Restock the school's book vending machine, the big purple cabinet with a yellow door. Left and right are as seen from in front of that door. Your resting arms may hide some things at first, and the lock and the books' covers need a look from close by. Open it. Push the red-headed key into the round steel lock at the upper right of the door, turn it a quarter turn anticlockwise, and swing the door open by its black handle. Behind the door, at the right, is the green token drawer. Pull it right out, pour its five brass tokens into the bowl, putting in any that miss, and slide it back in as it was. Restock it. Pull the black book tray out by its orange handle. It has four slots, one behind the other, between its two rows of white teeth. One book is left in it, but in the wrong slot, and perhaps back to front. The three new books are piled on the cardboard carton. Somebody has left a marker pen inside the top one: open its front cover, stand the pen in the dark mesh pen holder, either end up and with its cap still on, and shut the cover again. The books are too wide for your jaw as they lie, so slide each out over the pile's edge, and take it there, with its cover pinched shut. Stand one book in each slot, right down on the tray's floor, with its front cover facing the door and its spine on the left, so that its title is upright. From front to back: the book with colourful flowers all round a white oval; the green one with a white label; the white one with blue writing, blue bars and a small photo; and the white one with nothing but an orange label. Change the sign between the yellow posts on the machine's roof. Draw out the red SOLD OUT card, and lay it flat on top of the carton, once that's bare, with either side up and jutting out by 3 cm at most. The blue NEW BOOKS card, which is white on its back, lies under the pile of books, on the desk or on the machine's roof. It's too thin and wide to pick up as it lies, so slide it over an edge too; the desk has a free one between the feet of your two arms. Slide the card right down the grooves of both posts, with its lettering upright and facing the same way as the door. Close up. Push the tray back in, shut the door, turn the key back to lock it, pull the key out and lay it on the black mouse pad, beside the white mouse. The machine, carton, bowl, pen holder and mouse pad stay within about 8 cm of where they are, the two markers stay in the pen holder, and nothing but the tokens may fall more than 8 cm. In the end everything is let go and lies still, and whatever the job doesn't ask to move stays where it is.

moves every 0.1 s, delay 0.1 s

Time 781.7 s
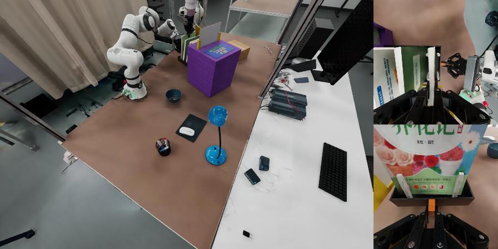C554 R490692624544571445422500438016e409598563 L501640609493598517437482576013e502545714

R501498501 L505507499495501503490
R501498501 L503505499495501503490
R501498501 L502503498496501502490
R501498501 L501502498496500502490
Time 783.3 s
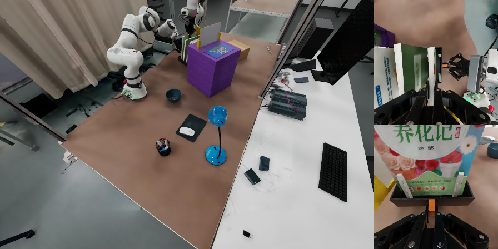C554 R490692624544571445422500438016e409598563 L503642609490599512438484577013e500545717

R501498501 L500500499500500500513
R501498501 L500500499500500500513
R501498501 L500501502
R501498501 L500490502
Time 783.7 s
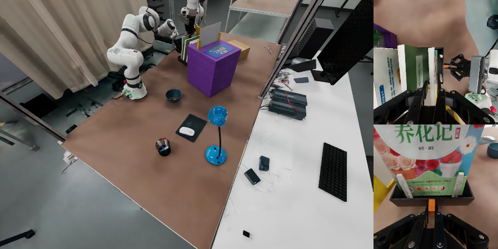C554 R490692624544571445422500438016e409598563 L503641608490599511438486577026e500545717

R501498501 L501479501
R501498501 L502466500
R501498501 L503458501503500500500
R501498501 L504454501503500500515
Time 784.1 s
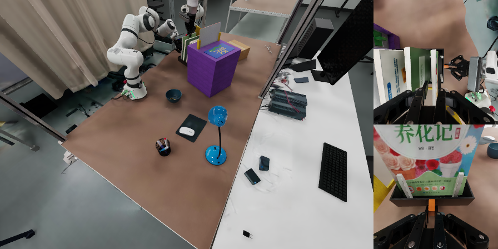C554 R490692624544571445422500438016e409598563 L503637607490599509438486577026e500545718

R501498501 L506454501503500500515
R501498501 L509459497501499502513
R501498501 L512465493498498505500
R506499496 L521468479492496510500
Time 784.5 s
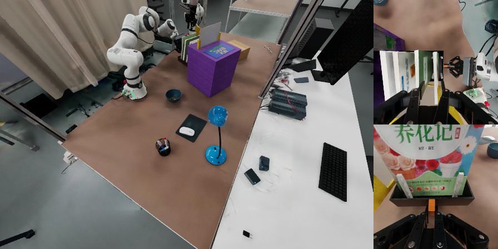C554 R490692624544571445422500438016e410598563 L505622604488599507438488578041e501545718

R511501490 L527469466488495515500
R521501478 L534465451483496519500
R530501467 L539462439480497520500
R537501458 L540458432479498521500
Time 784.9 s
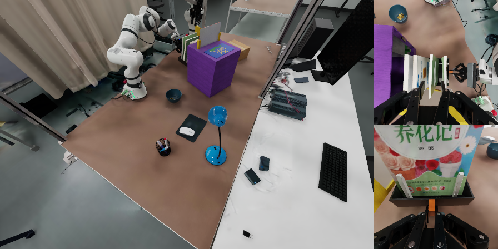C554 R492692622543571444421500439016e410597562 L513611594476597491436492576041e504544717

R541501454 L539455429479500520500
R541501453500497500490 L538454427481501519500
R540500455500496500490 L538454426482502518500
R538500458501495500490 L539461424485502516500
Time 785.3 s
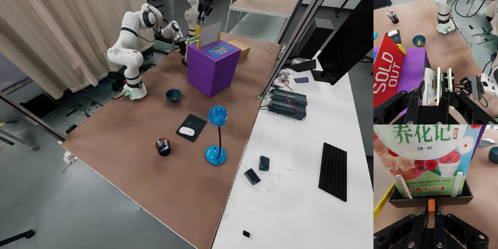C554 R502692609542570443419500441016e413591558 L526596576460586469436498577041e513543710

R537500460501495500490 L541469423487502515500
R536500461501495501490 L537481429490502513500
R535500461501495501490 L534489435493502512500
R535500462501495501490 L525494448495502509500
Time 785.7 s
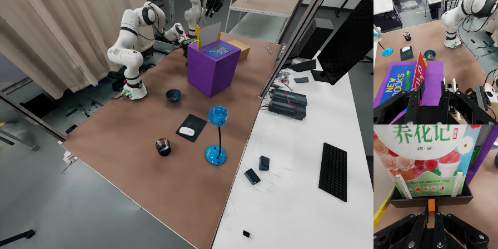C554 R512692597542570443419500441016e416586554 L537587559452577458436502577041e525545699

R535500462501495501490 L518496459497502507500
R535500462501495501490 L508497473499501505500
R534500463501495501490 L500497483500501504500
R532500466501495501490 L496498491501501503500
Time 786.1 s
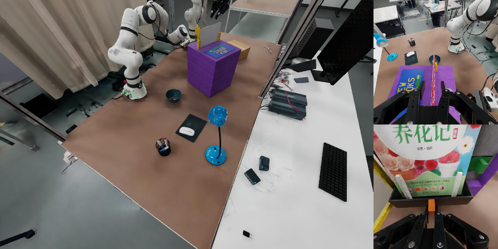C554 R523692583542570443419500441016e420582550 L545586547447571454437502577041e536550689

R529500469501495501490 L495499495
R524500476501495501490 L495501496502501502500
R519500482501495501490 L495502497502501502500
R514499488501495501490 L496503497503501502500
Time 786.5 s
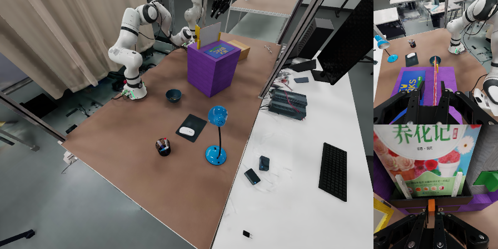C554 R532692571542570443419500441016e424580547 L545585546446571454437503578041e537551688

R511499492500495501490 L497503499503500502500
R508499495500496501490
R507499497500496501490
R506499498500496501490
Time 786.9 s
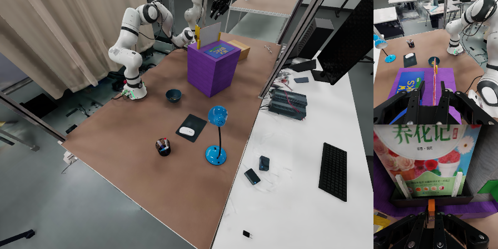C554 R536692567542570443420500441016e425580546 L544586545444570455437500578041e538552686

R506499497500496501490 L500499502
R507499497500496501490
R507499496500496501490
R508499496500496501490
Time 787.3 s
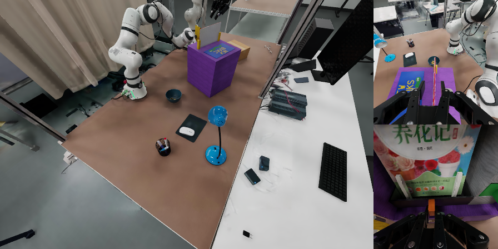C554 R537692566542570443420500441016e426580545 L544586545445571456437499578041e538552686

R509499495500496501490
R510499493500496501490
R511499492500496501490
R511499492500496501490
R511499492500496501490
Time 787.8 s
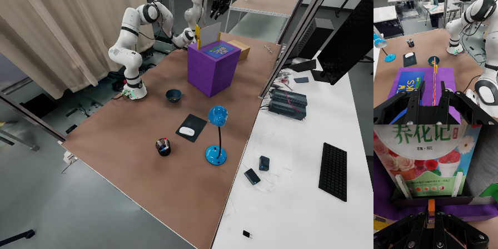C554 R537692566543571444420500440016e426579545 L544586545445571456437499578041e538552686

R511499492500496501490
R511499492499496501490
R511499492499496500490
R511499492499497500490
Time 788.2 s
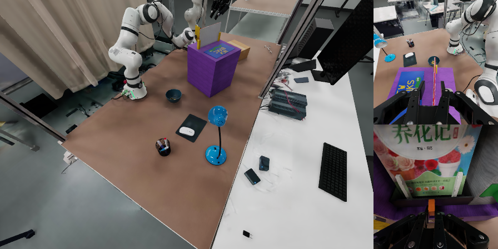C554 R537692566543571444420501440016e426579545 L544586545445571456437499578041e538552686

R511499492499497500490
R511499492499497500490e506498495
R511499492499497500490e506498495
R511499492499497500490
R511499492499497500490
R511499492499497500490
R511499492499497500490
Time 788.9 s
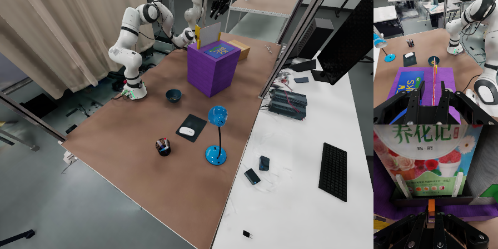C554 R537692566543571444420500440016e426579544 L544586545445571456437499578041e538552686

R511499492499497500490
R511499492499497500490
R511499492
R511499492
R511499492 L501507499
R511499492 L500514498
R511499492 L499520497
R511499492 L499523495
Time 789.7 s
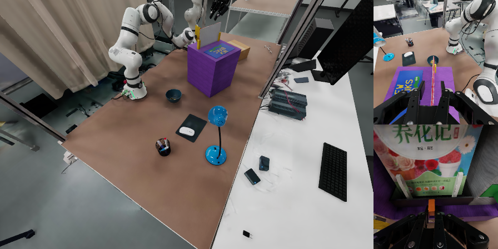C554 R537692566543571444420500439016e426579544 L543587546445571457437498578041e538551687

R511499492 L498524493
R511499492 L497524493497500499500
R511499492 L495521492497500500500
R511499492 L494518492497500500500
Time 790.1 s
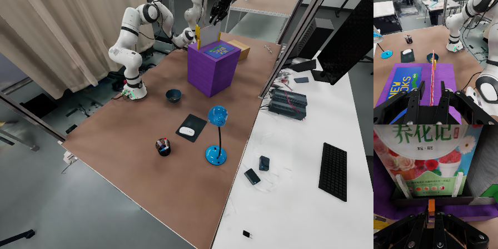C554 R537692566543571444420500439016e426579544 L544595546445572458437497578041e538551687

R511499492 L495510492496500500500
R511499492 L495504492496500500500
R511499492 L496499493496500501500
R511499492 L496497493496500501500
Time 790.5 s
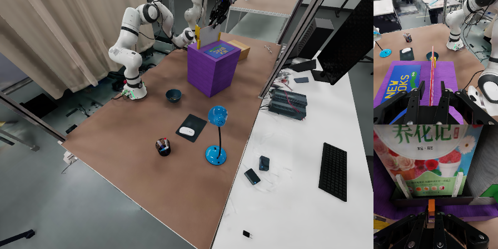C554 R537692566543571444420500439016e426579544 L543600546445573458437498578041e537551686

R511499492 L496496493496500501460
R511499492 L496497493496500501460
R511499492 L497498494497500500463
R511499492 L498499496498500500473
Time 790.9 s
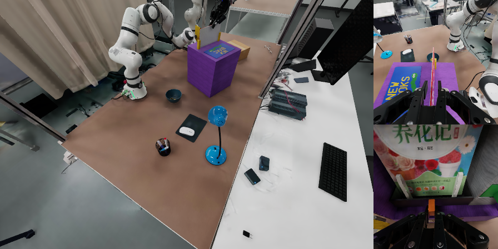C554 R537692566543571444420500439016e426579544 L543599545445571457437499578023e537551687

R511499492 L499499498499500500483
R511499492 L500499499500500500493
R511499492
R511499492
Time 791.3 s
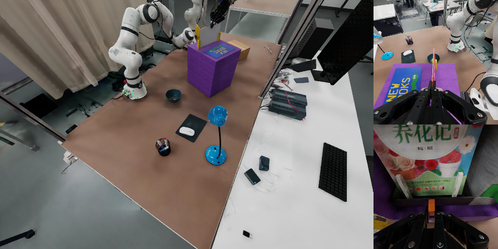C554 R537692566543571444420500439016e426579544 L542599544445571456437500578004e537551687

R511499492
R511499492
R511499492
R511499492
R511499492
R511499492
R511499492
R511499492
R511499492
R511499492 L500495500
R511499492 L500491500
R511499492 L500481500
R511499492 L500473501
R511499492 L500466502
R511499492 L500462503
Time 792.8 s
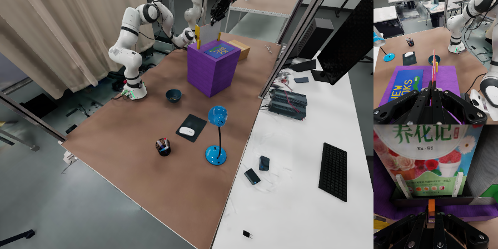C554 R537692566543571444421500439016e426579544 L542596543445570455437501578004e537551687

R511499492 L500462503
R511499492 L500463503
R511499492 L501464503503501500497
R511499492 L502465503503501501497
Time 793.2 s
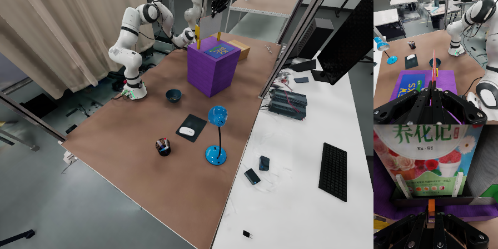C554 R537692566543571444421500439016e426579544 L542582543446570454437502577004e537551686

R508500494 L507469508506502500497
R504500497 L512473514508503499497
R503500498 L525485529512504498497
R501501500 L537495543514505497497
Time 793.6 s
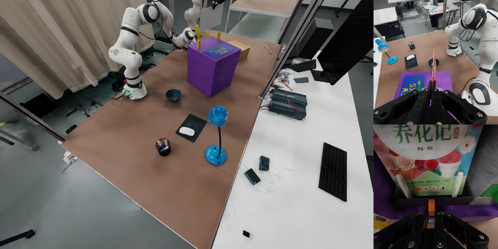C554 R537692566543571444421500439016e426579544 L542572547446572457438501578004e538552686

R501501500499497500520 L549509558515506497497
R501501500499498500520 L556518568516506496497
R501501500499498500520 L558527574516508496497
R495507501501499502513 L556533576517509495497
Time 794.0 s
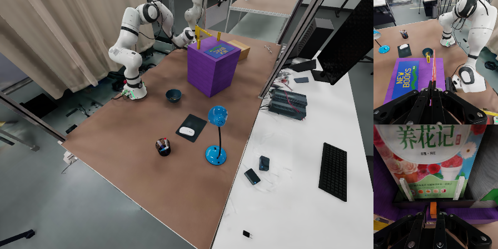C554 R539689566545570444422501438028e426578544 L555573563448580470441492581004e542553686

R486512505500500503500 L552538577517510495497
R481512508500500504500 L549541577518511495497
R475503515500500504500 L546546576519513496497
R469494522500500504500 L545550575520514497497
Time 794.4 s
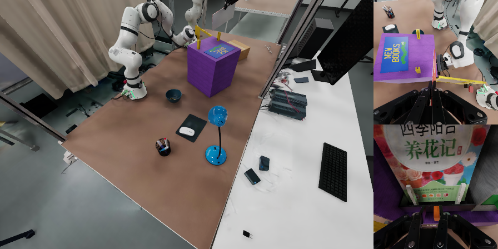C554 R540686566546569445422503438036e425577543 L572583585451586488447481583004e545553688

R464484529500500504500 L544554572522515497497
R460477533500500505500 L544558570523516498497
R460471529500502508500 L541562567526518499497
R461468525500503512500 L540565565528519499497
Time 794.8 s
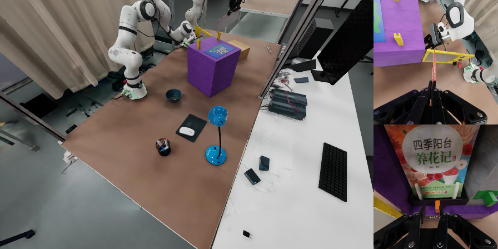C554 R535676574547569445422503437036e422573542 L586599605456589513456466583004e549555688

R466457517503504516500 L537569561531521500497
R470446512505504519500 L535571557534523500497
R475438505507504520500 L530572551537524501497
R478434502510503521500 L527571545539525502497
